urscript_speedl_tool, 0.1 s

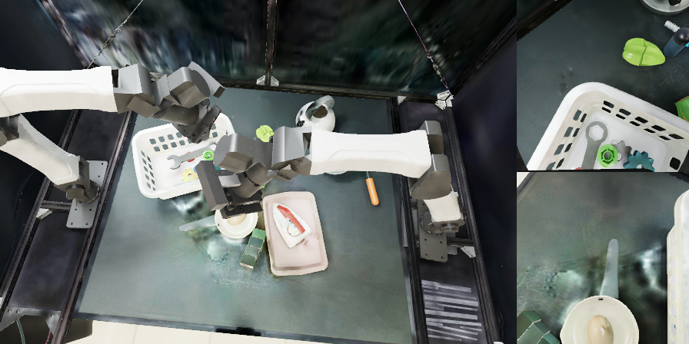R -38 681 232, -54 82 -18, -37 -4 93, 56. L -139 675 417, 39 83 39, 70 1 -72, 44. Camera 832, 2 91 41, 100 -2 0

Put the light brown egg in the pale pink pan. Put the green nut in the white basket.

speedl(in_tool([-0.001, 0.004, 0.000, 0.00, 0.00, 0.00]), a=5) # right
rq_move(63) # right
speedl(in_tool([0.000, 0.000, 0.000, 0.00, 0.00, 0.00]), a=5) # left
rq_move(101) # left
